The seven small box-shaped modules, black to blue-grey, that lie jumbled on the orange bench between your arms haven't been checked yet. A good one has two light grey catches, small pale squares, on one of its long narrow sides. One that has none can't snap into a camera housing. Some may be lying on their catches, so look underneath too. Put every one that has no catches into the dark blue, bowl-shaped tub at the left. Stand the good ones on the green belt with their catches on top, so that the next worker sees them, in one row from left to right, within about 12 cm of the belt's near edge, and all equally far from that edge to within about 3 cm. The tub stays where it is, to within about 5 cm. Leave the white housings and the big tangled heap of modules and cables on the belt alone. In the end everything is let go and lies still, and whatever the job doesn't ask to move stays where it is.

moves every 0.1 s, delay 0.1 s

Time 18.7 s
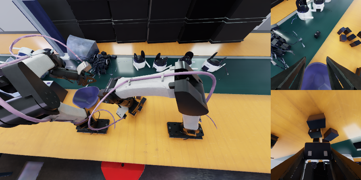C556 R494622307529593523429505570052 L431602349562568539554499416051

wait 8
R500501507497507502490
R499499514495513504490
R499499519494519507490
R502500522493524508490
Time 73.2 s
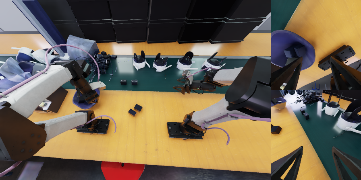C556 R567616347429551549558502582073 L432618317500600497567498426068

L522504490497486506500
L525506490497486506500
L536507488496489507500
L525504493498489505500
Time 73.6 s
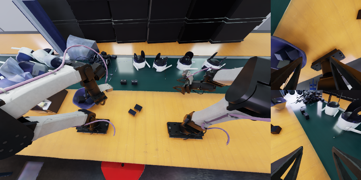C556 R567616347429551549558502582073 L442620313495600493570498429068

L526504495499487505500
L532502498501487504500
L543503496500490504500
L533502500502491501500
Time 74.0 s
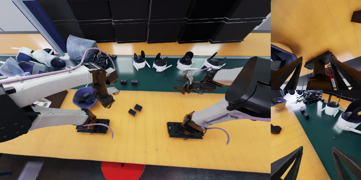C556 R567616347429551549558502582073 L451622308488598486573499432068

L533502500501489501500
L536503498501490501500
L545504496499491502500
L535503497500492501500
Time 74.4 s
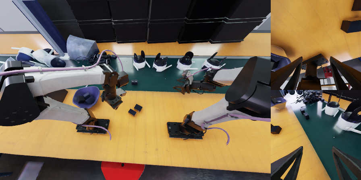C556 R567616347429551549558502582073 L462624306485597483576500435068

L535503497500491501500
L537503495499492501500
L542505494498493502500
L534504495499494501500
